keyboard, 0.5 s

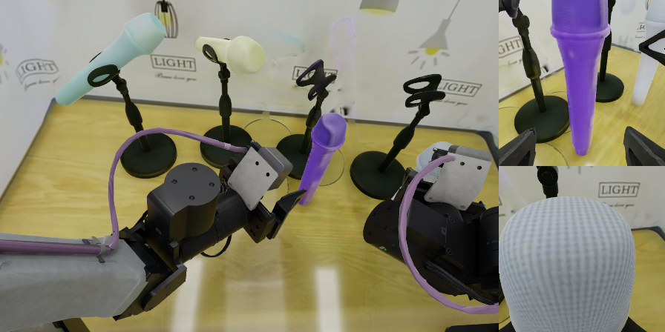R 291 416 265, 26 34 90, 96 -1 -28, 37. L 68 411 252, 77 21 60, 62 0 -79, 61. Camera 561, 3 83 56, 100 -4 0

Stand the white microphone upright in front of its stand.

R> d1 x16
